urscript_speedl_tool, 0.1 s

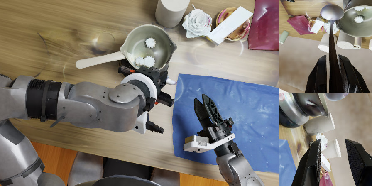R 181 737 82, -41 5 91, 30 -94 19, 30. L 71 616 121, 46 75 48, -88 29 38, 13. Camera 870, 5 99 13, 100 -5 0

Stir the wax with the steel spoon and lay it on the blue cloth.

speedl(in_tool([-0.049, 0.022, -0.027, 0.01, -0.09, 0.08]), a=5) # right
rq_move(161) # right
speedl(in_tool([0.040, -0.021, 0.005, 0.16, -0.03, -0.05]), a=5) # left
rq_move(255) # left
